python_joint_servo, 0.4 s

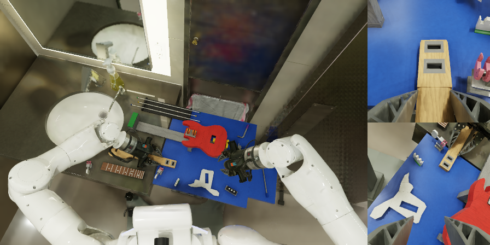R joints -66 30 76 -125 56 -3 68, 285 -198 221, 12 51 -85, 93 25 28, 28. L joints -14 -43 42 -91 -59 -8 -54, 374 55 14, -19 -68 -71, -97 26 0, 35. Camera 40 -39 1083, 44 -2 -90, -2 -100 1
right.servo_j([-1.157, 0.531, 1.332, -2.174, 0.974, -0.048, 1.184])
right.gripper.move(0.028)
left.servo_j([-0.250, -0.742, 0.730, -1.584, -1.034, -0.148, -0.943])
left.gripper.move(0.035)

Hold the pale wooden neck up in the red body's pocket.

right.gripper.move(0.029)
left.servo_j([-0.347, -0.737, 0.695, -1.584, -1.093, -0.078, -1.037])
left.gripper.move(0.000)
